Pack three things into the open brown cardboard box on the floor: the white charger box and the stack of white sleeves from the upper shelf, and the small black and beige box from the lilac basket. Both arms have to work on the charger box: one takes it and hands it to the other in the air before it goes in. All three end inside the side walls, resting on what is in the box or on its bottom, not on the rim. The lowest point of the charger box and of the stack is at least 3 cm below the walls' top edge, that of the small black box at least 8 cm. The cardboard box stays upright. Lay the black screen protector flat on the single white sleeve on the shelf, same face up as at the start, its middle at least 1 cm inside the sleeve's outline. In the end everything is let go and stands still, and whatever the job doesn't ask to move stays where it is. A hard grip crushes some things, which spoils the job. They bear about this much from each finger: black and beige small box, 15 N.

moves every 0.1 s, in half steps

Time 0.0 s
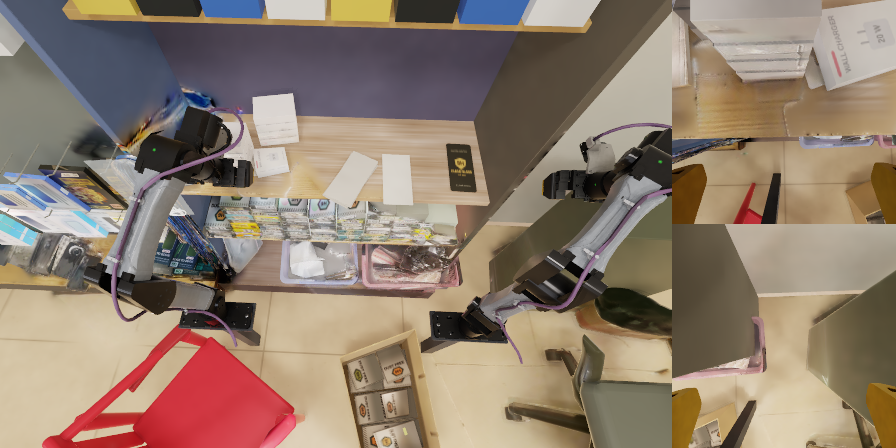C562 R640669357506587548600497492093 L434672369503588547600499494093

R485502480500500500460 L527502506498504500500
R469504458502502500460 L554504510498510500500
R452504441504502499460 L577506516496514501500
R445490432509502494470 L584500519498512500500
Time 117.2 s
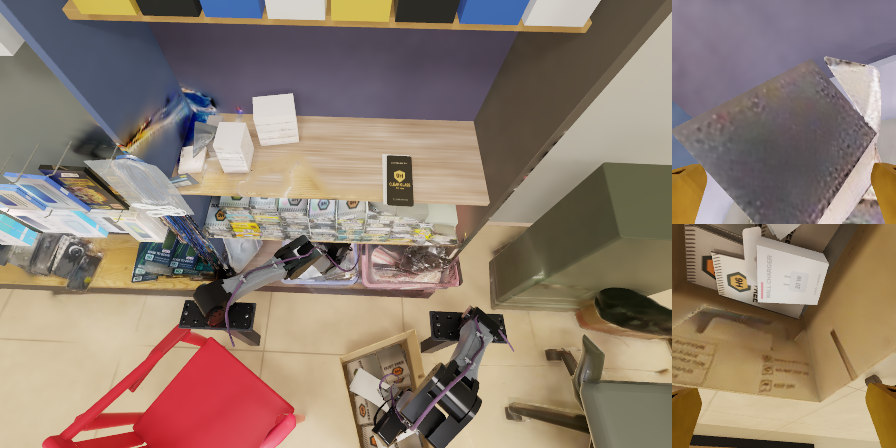C562 R553798225521593469587496548093 L483811411458510590579553531093

L538442533515518490500
L531444532516516485500
L529448528518514483500
L528448526517514481500
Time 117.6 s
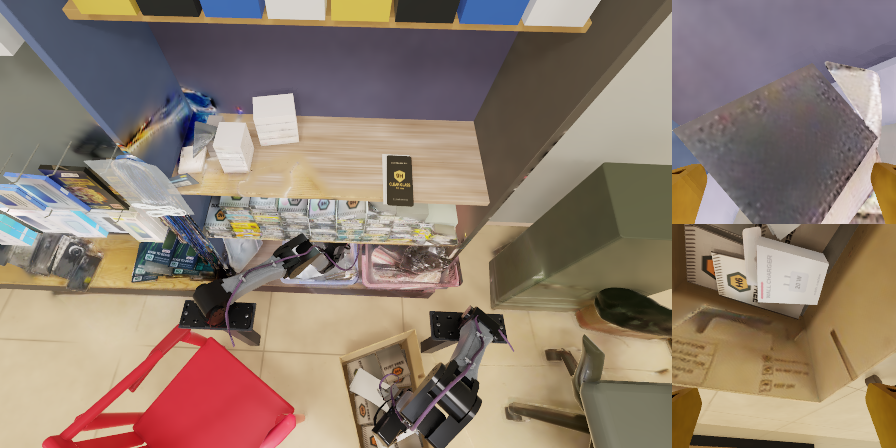C562 R553798225521593469587496548093 L483810414462509592578557526093

L530446526519512479500
L528448526521510478500
L532446523521508476500
L532446521521506476500
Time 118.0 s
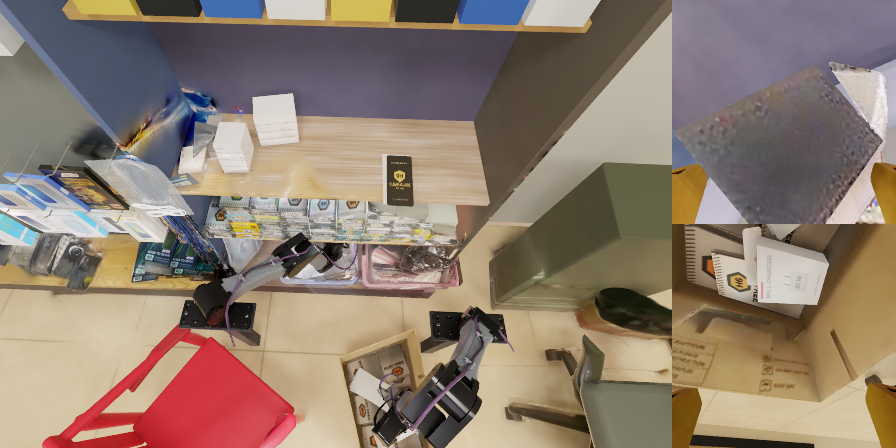C562 R553798225521593469587496548093 L482810415463509593577558525093

L533448517520506475500
L533448517520506475500
L533448517520506475500
L533448517520506475500
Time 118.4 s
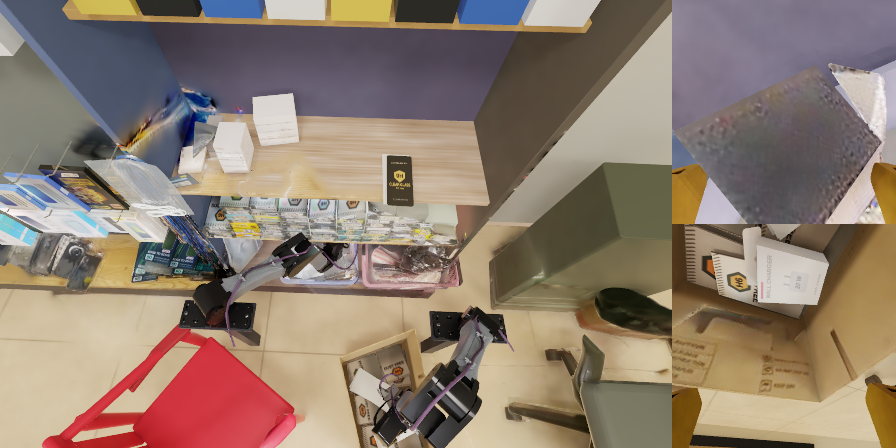C562 R553798225521593469587496548093 L482809415464509593578557525093

L531450515521504476500
L526456512517504479500
L519466507514502484500
L510484500507502491500
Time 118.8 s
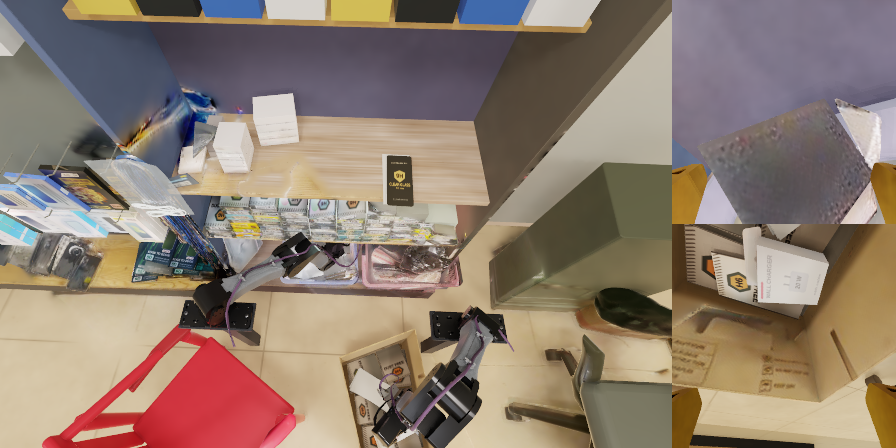C562 R553798225521593469587496548093 L485805417466505594583549528093

L506488501503500495500
L504492501
L502494502
L502496502
L502496502
L502496502
L502496502
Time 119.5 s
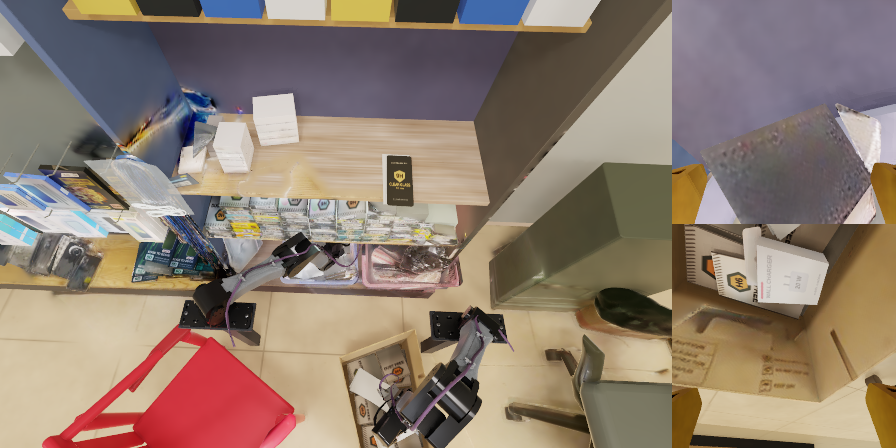C562 R553798225521593469587496548093 L485804417466505594583548528093

L502496502
L502496502
L502496502
L502496502
L502496502
hold
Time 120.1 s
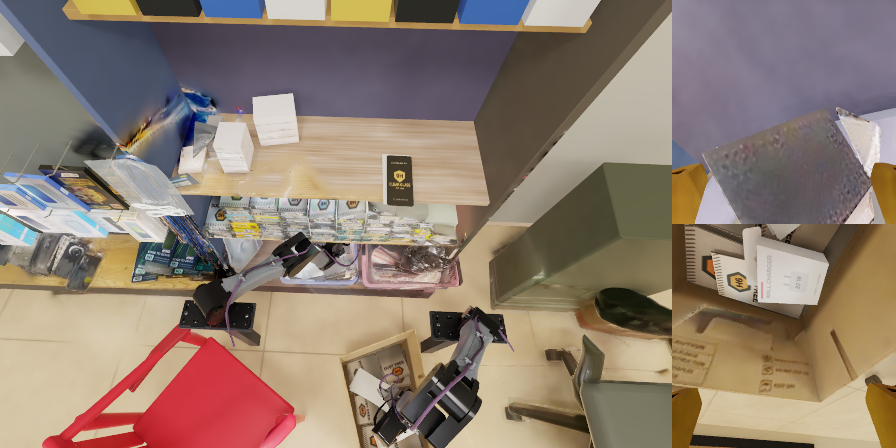C562 R553798225521593469587496548093 L486803418466505594584547528093

hold
L500504498
L498506498
L498506498
L498504498
L497506494500498498500
L498506490501496494500
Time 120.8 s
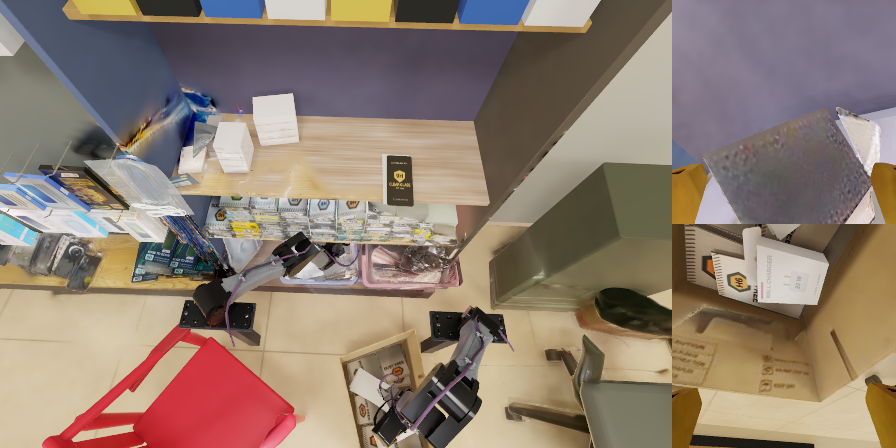C562 R553798225521593469587496548093 L485804418466505594584547528093

L500504488504494487500
L498504484506490485500
L497502482507488483500
L495502483507484481500
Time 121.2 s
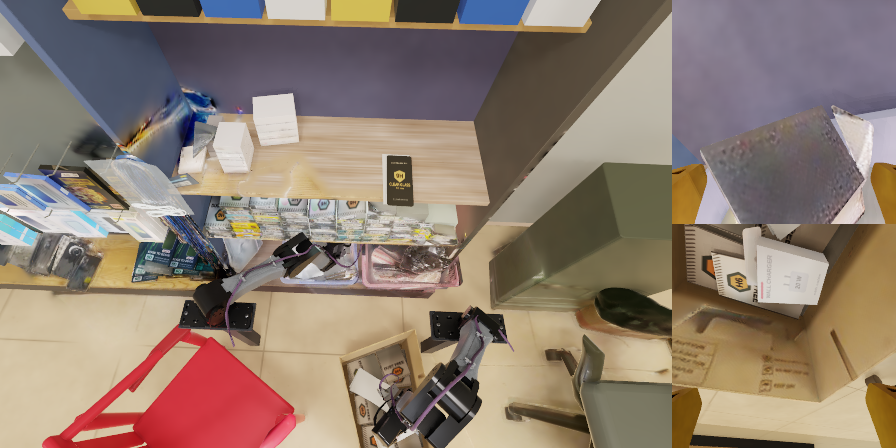C562 R553798225521593469587496548093 L486804416464505593586540531093

L494500485509482478500
L494496487511482478500
L494490489512482476500
L496486490514480475500
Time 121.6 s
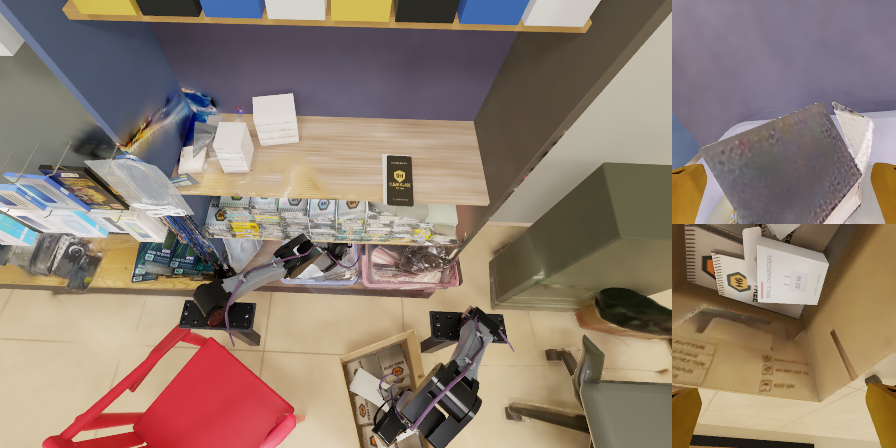C562 R553798225521593469587496548093 L485805414460506591588531537093

L496486490514480475500
L499484494516480475500
L501484492516482475500
L501484492514484475500
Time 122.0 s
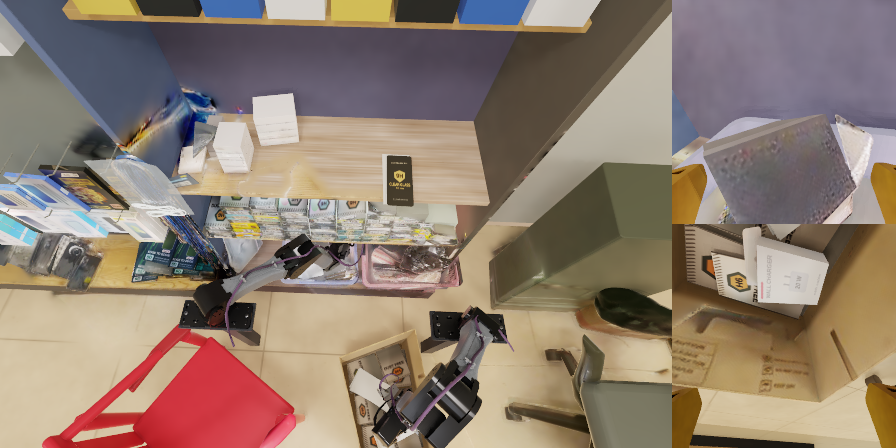C562 R553798225521593469587496548093 L485803414454505589588518544093

L496494488510488484500
L495494493507490491500
L495496495504492497500
L495498495502492500500
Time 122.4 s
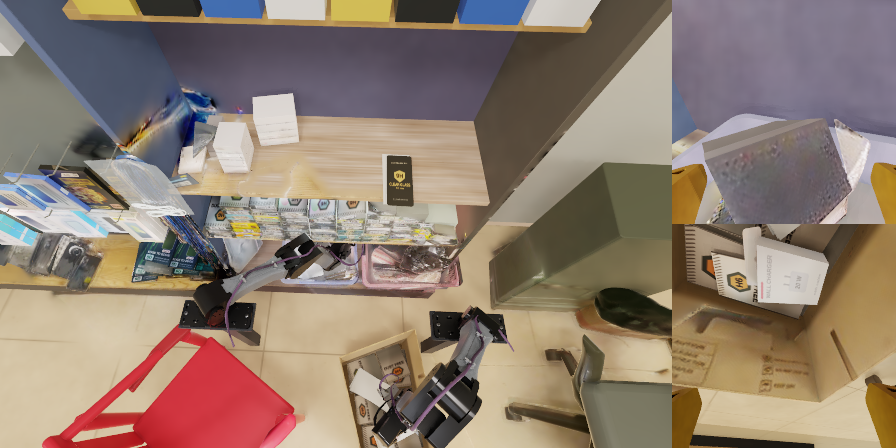C562 R553798225521593469587496548093 L485803413453505588588512546093

L495498495502492500500
L495498495502494500500
L497498496
L497500496
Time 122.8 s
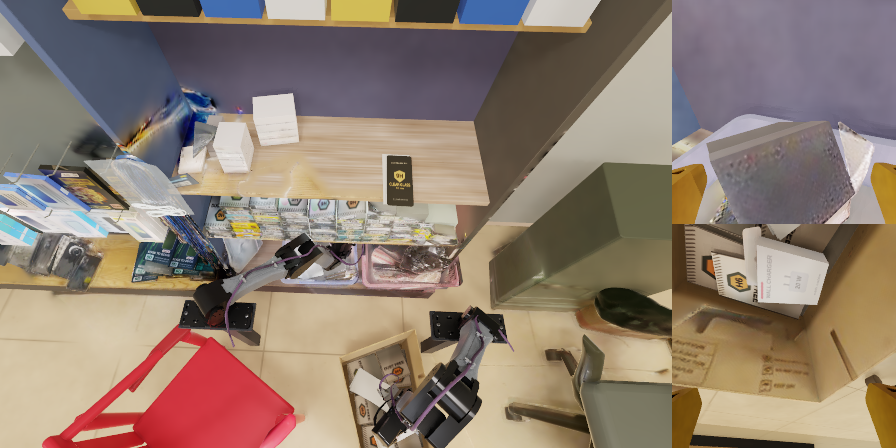C562 R553798225521593469587496548093 L485802413451505587587511548093

hold
L497504496
L497506496
L497506496
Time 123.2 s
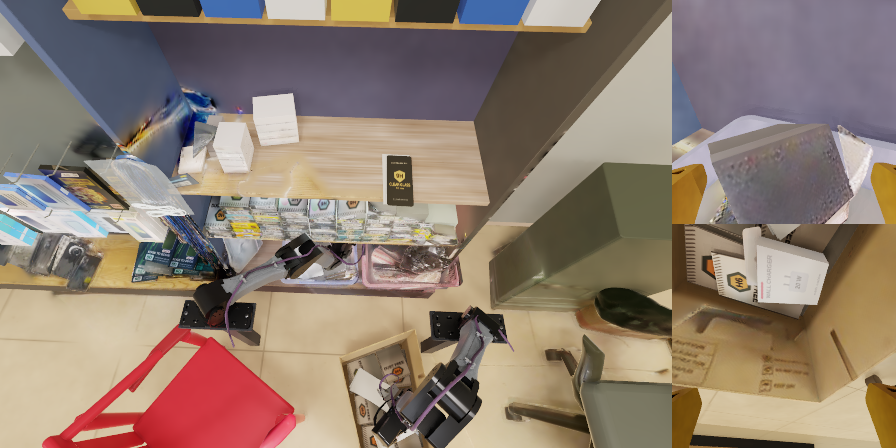C562 R553798225521593469587496548093 L485801413450504587587510549093

L498506498
L498506498
L498506498
L498506498
L498506498
L498506498
L498506498
L495506497
L495506497
L495506497
L495506497
L495506497
L495506497
L495512497
L495518495498500498500
L495520497
L497522496497502496500
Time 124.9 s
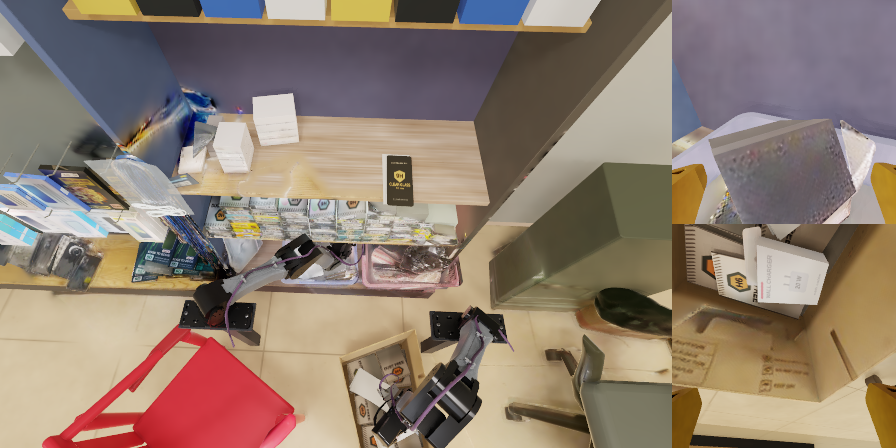C562 R553798225521593469587496548093 L484803412450505587587510549093

L498522498497502494500
L498524498497502494500
L500524498497502494500
L504522501497504492500
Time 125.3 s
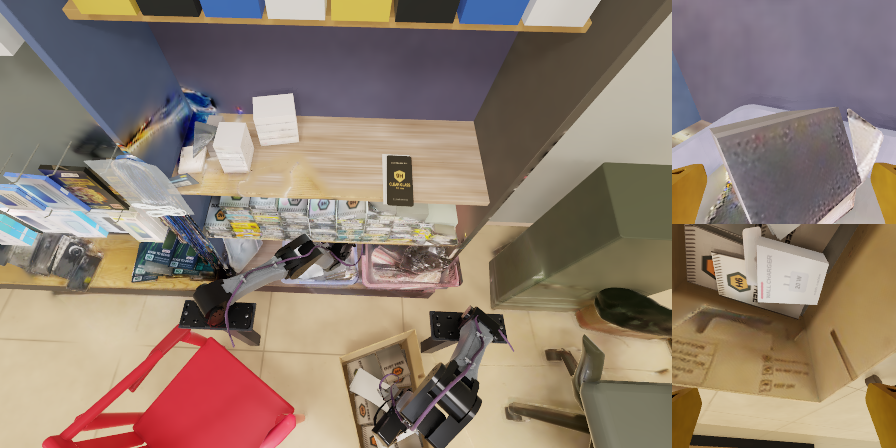C562 R553798225521593469587496548093 L483806412450506586587508549093

L504522501497504492500
L504522501497504492500
L505522503497504492500
L505522503497504492500
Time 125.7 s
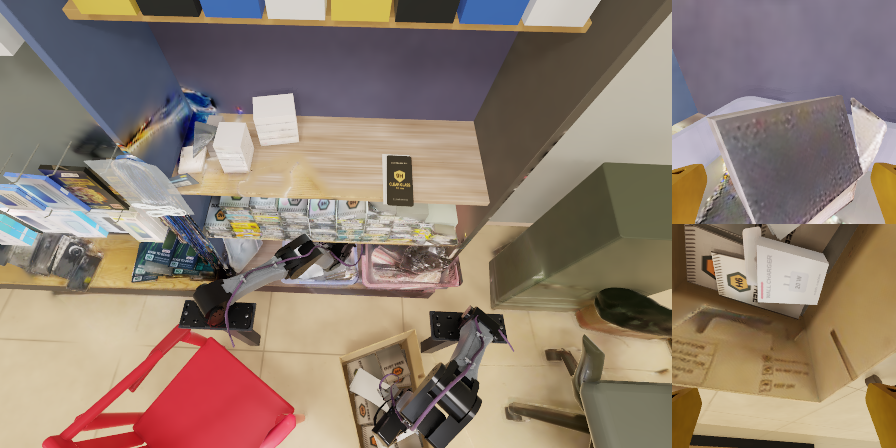C562 R553798225521593469587496548093 L483808411451508587587505549093

L505522505496506490500
L505524505498506488500
L505524507498506488500
L505520507500508486500
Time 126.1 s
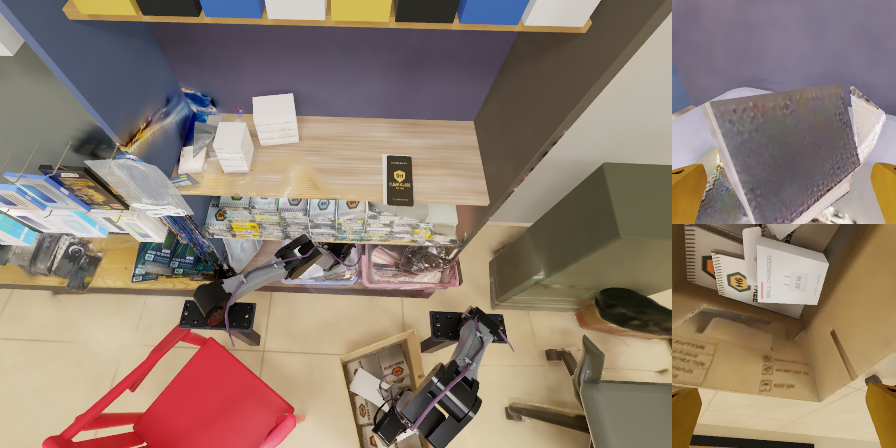C562 R553798225521593469587496548093 L484811411453510588588502547093

L510516511501510482500
L514508514501512480500
L516506514503512479500
L520500513505512479500
